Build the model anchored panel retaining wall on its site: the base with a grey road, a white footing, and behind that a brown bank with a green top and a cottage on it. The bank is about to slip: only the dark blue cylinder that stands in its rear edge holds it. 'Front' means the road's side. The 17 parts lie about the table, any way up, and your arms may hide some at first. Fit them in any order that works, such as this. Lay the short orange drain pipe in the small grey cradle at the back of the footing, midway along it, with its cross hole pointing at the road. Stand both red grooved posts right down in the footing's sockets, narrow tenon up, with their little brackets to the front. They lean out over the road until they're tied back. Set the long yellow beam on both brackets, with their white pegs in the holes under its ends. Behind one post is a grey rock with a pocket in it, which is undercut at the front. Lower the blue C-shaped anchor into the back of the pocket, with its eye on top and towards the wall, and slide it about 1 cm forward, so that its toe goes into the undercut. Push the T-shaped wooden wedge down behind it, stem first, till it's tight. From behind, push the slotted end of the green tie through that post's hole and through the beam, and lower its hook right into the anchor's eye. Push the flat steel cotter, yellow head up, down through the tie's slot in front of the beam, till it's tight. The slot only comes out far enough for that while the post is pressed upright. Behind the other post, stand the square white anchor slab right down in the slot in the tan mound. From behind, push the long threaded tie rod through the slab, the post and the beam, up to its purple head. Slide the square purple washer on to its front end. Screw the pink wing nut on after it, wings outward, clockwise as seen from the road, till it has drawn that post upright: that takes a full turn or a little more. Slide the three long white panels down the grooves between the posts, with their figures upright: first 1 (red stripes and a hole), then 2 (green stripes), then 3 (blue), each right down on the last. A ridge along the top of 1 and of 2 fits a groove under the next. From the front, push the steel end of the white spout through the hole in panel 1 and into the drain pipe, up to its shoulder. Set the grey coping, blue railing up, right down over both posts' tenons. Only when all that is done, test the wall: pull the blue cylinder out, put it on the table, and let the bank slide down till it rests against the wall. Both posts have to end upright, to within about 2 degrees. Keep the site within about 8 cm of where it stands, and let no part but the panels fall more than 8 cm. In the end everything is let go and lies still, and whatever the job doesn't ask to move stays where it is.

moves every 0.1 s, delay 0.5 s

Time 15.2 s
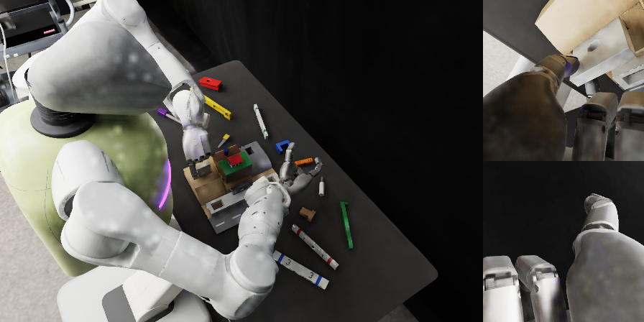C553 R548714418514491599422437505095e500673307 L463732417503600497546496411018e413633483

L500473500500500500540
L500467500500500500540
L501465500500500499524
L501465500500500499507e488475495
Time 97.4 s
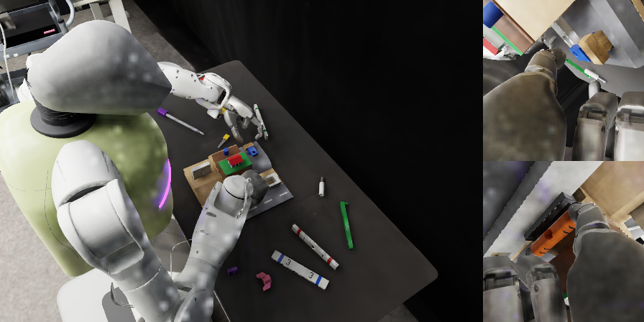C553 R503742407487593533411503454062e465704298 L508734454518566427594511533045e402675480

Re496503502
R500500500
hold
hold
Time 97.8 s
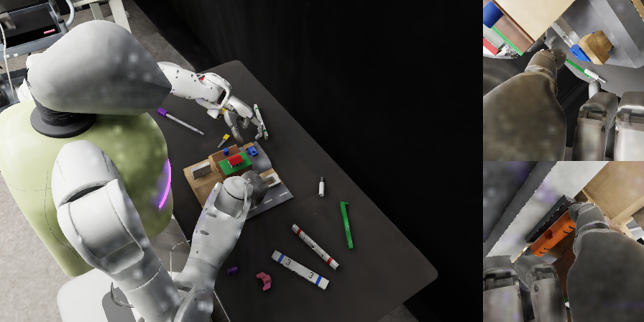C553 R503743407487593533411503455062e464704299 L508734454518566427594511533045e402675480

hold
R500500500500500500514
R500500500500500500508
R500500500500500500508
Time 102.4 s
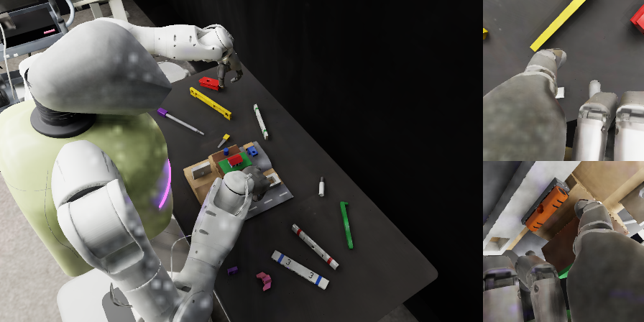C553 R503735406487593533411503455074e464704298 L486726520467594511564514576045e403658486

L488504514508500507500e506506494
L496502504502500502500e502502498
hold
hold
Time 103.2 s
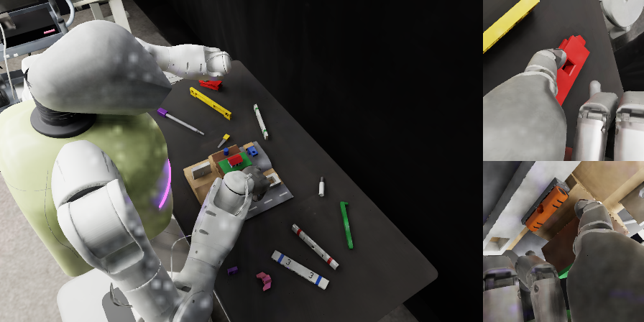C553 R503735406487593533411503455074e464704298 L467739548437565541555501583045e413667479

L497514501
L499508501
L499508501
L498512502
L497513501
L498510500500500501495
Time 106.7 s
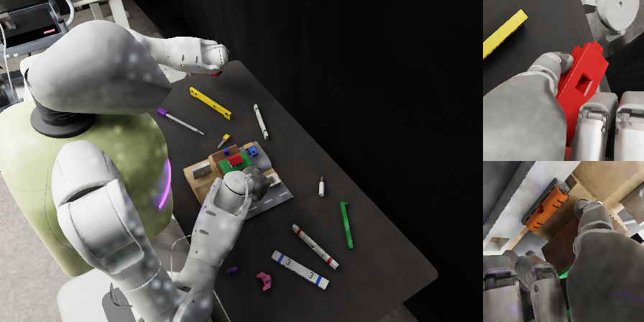C553 R504735406487593534411504455074e466703298 L465733550436565541555502583031e409663483

R522476495505502499500e509491499
R504496499
hold
hold
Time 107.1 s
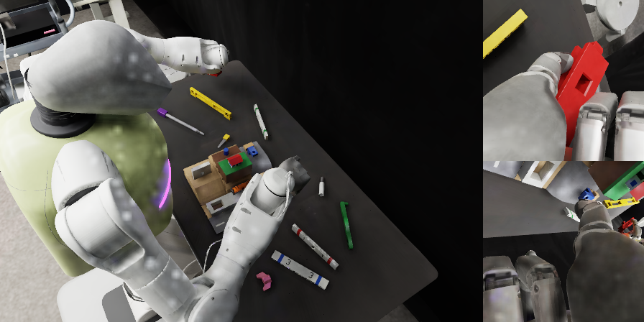C553 R536714403493587550407513465074e478695298 L465733550436565541555501583031e409662483

hold
L524504482494504493490e502500499
L584506434478513475490e510500496
L642488374462524457490e518500492
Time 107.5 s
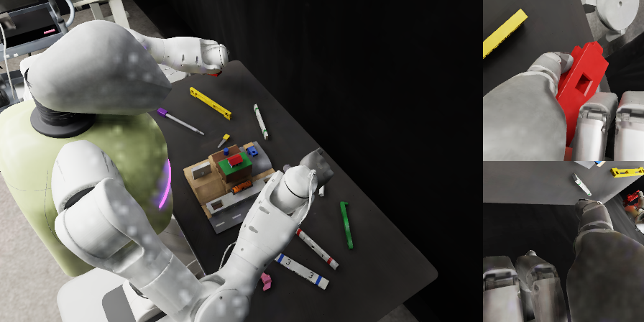C553 R546704401497583556406517469074e483690297 L465733550436565541555501583031e409662482

L593483413475517472490e512500495
L585457402474518471490e512499494
L560466427480513478490e508499496
L561446414480516476490e511499494
L550444421480515477490e509500495
L526467454490509488490e506500497
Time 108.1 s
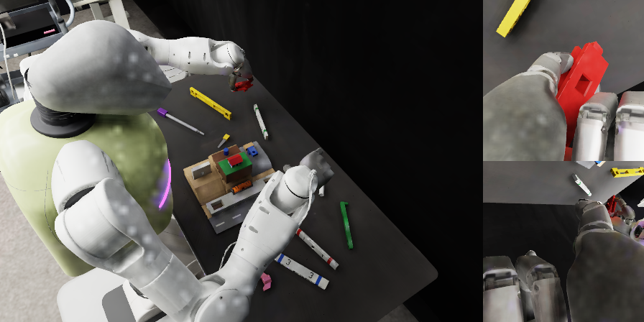C553 R546704401497583556406517469074e483690297 L502731518475594523573502568030e413662481

L503496495
hold
hold
hold
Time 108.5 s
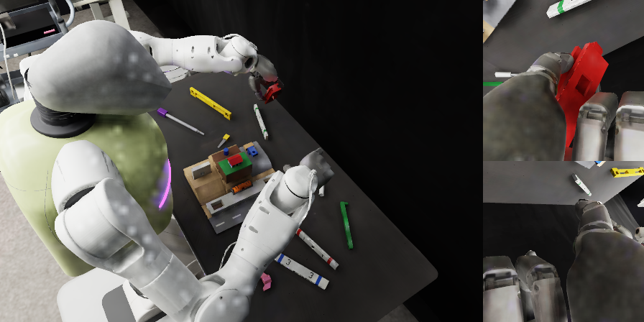C553 R546704401497583556406517469074e483690297 L530711482513599492586492550030e417662479

hold
L499505477494504500490e499505499
L493512421481513500490e499518494
L479511361466523501490e497532488
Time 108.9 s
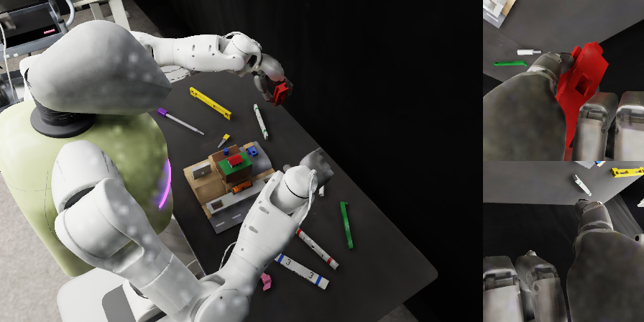C553 R546704401497583556406517469074e483690297 L534706476519597487588490547030e418663478

L459496333456529502490e495539484
L471492404473517501490e496523490
L465479418474515501490e494522489
L451463403466519501490e491527486
L459468427474515501490e493522488
L485486476490505501490e497508495
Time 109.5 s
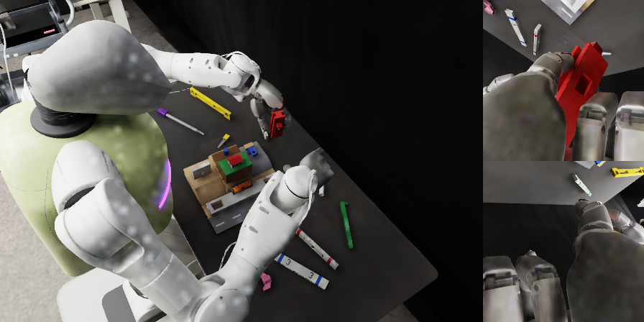C553 R546704401497583556406517469075e483690297 L527709433510585449597504525030e417671475

L497498496
L500500500
hold
hold
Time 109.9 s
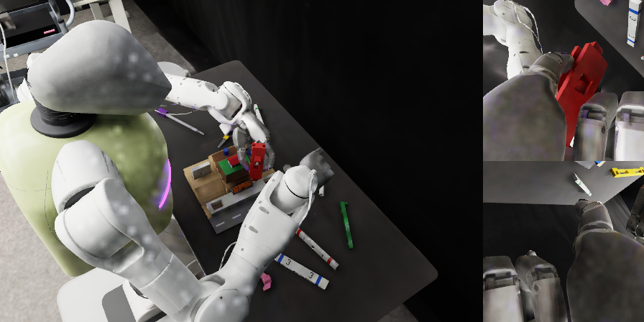C553 R546704401497583556406517469075e483690297 L510698394490555417599511496029e415681470

R500485500500500500465
R500470500500500500465
R500464500500500499486
R500465500
R500480500
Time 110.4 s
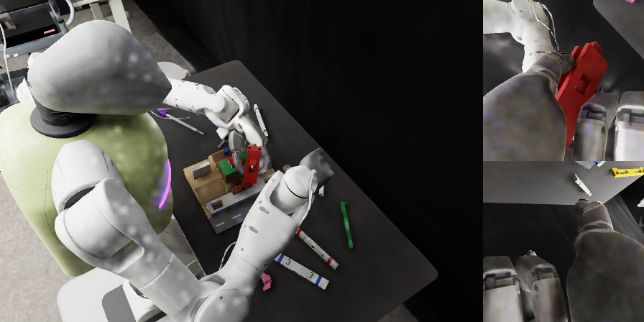C553 R546704401497583556406517469075e484690298 L507696390488551415599511493029e414683469

R500495500
hold
hold
L496499504501499500490e495499504
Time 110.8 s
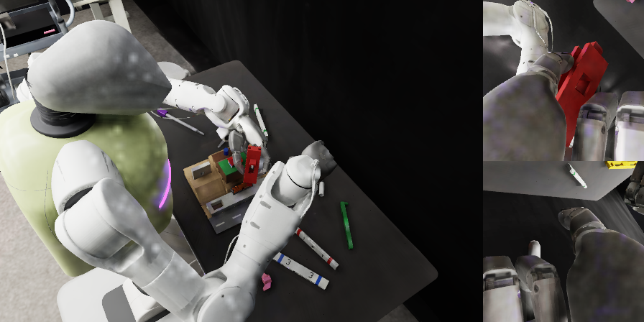C553 R546692401497583556407517469039e486689299 L507696390488551415599511493029e414683469

L487496512502496500490e483496513
L478494520503493500490e470492521
L471493522504492501490e464489523
L471495519505493502490e466488520
L480497512503496502490e478491512
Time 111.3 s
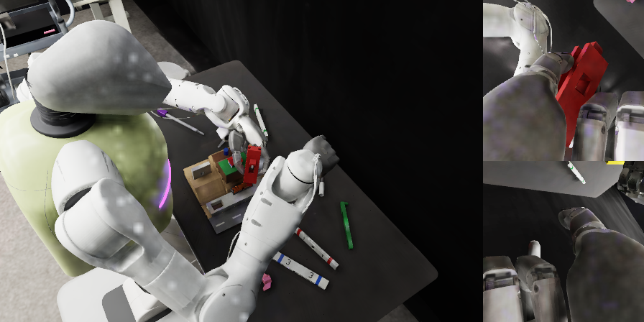C553 R546688401497583556407518469039e487688299 L507696390488551415599511493029e413683470

L493499505e491496505
hold
hold
hold
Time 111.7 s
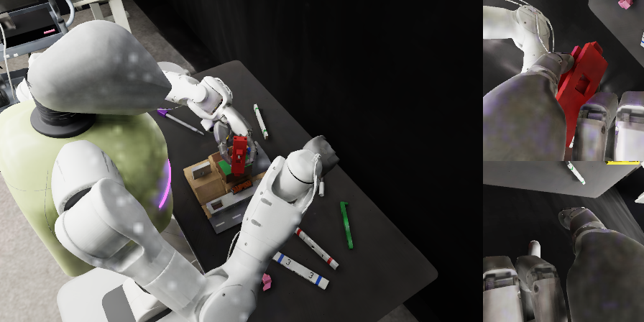C553 R546688401497583556407518469039e487688299 L497693397495555416599512502029e403680476

hold
R499502500500500501500e499500500
R496508498501499505500e498501498
R492514496501499509500e496501494
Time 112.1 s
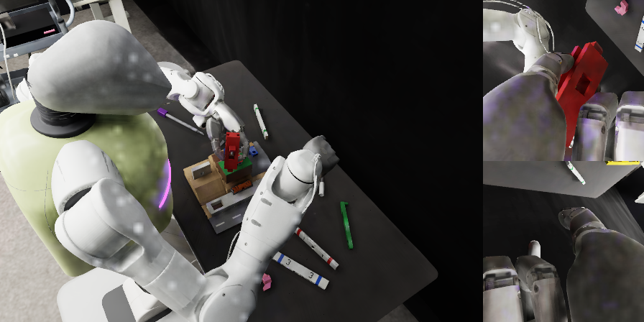C553 R546688401497583556407518469039e487688299 L494693399496556417599513504029e398678479

R488520493502498513500e495500491
R485524491503498517500e493500488
R483525489504498520500e492500487
R482525486505498522500e491499485
R480524484506499524500e490498483
R481522482507501526500e489498483
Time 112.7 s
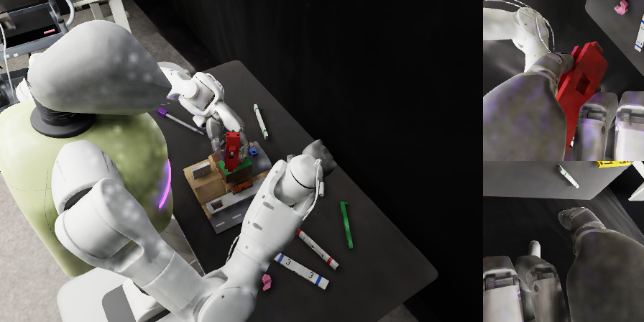C553 R543693400488581557406509468039e486688298 L494693399496556417599513504029e398678479

R483518480508502526500e489497482
R485514479509503526500e489495482
R489510478509505526500e489494482
R494506477509507525500e490494483
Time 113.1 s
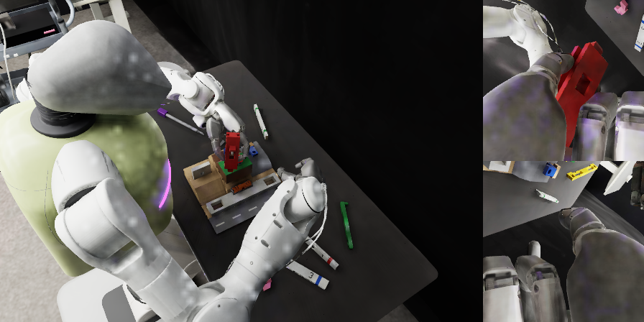C553 R535704395462569562409481464039e482688292 L494693399496556417599513504029e398678479

R499504476510508524500e490493484
R503502476510509522500e491492485
R506501476509509520500e492492486
R508500476509510518500e493492488
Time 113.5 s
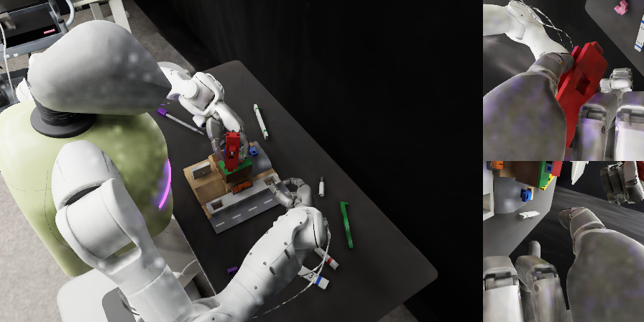C553 R527711387442540571421451462039e478686285 L494693399496556417599513504029e398678479

R509499478508510515500e494492489
R511500480506509512500e495493491
R510500483505507510500e497495494
R507500488504505507500e498496496
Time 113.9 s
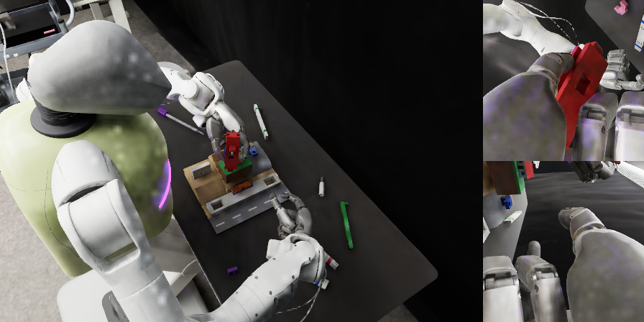C553 R527712377442507581438432462039e474684278 L494693399496556417599513504029e398678479

R504500493502503504500e499497497
R502500497e500499499
hold
hold
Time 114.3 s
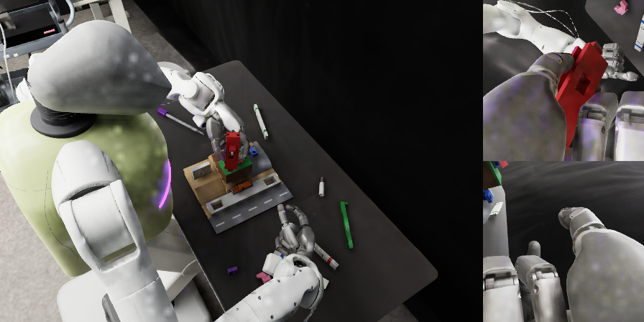C553 R531712368455486588448424461039e471681274 L494693399496556417599513504029e398678479

hold
hold
R489502509505500504500e496507502
R460504532517499517500e485524509
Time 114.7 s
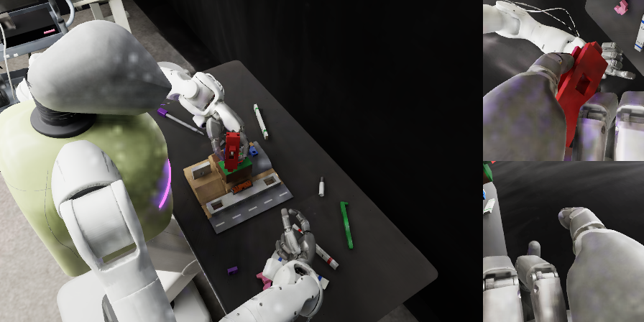C553 R532712366459481589451422461039e470680273 L494693399496556417599513504029e398678479

R430500553530498532500e469541518
R418489558538499542500e455548525
R427477549538502545500e448543527
R447473535532503540500e451532525
R471481519520503525500e468518517
R490492507508502510500e487507507
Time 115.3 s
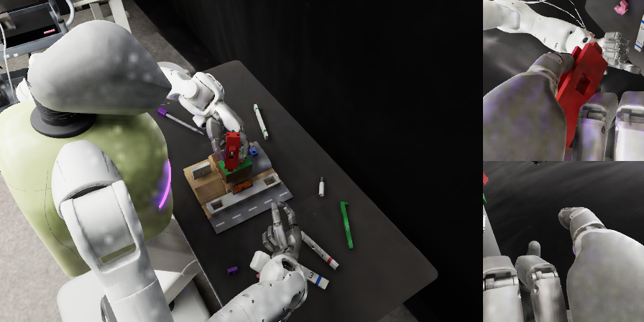C553 R520712375464458583466423446039e465686276 L494693399496556417599513504029e398678479

R498499501
hold
hold
hold
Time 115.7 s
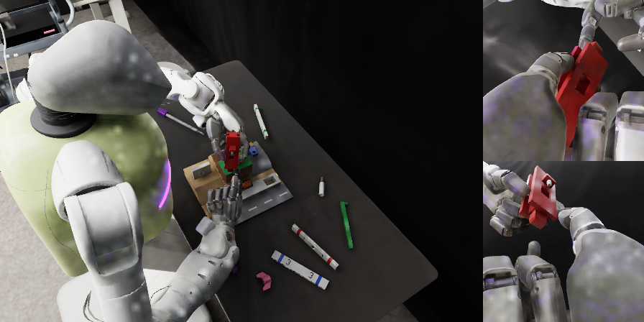C553 R494704393504414550503450414039e447702285 L494693399496556417599513504029e398678479

R501492504
R502486507
R502486507
R502488506501499499500
R502491504501499500492
R501493503500500500492
